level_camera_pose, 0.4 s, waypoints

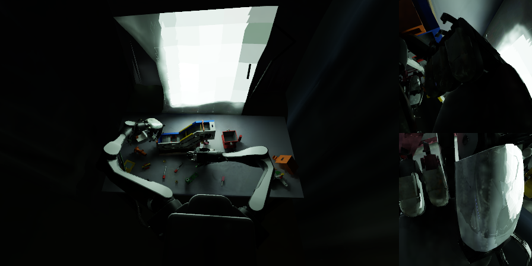R 11 1157 602, -51 43 75, -68 -73 -5, 16, tips 30 92 72, 33 50 76, 27 73 8, 43 70 -3, 56 69 -17. L -246 1117 662, 35 84 -41, 50 20 84, 0, tips 28 -81 75, 28 -54 76, 22 -72 16, 38 -71 6, 54 -70 -5. Camera 1221, 1 84 54, 100 -2 0
R503789401449543575432427495016t500500500i500500500m500500500r500500500l500500500 L439779416535584459550520584000t500500500i500500500m500500500r500500500l500500500

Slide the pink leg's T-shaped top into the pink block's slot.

R508786399435526571454412490000 L439780415534584458551521584000t500499500
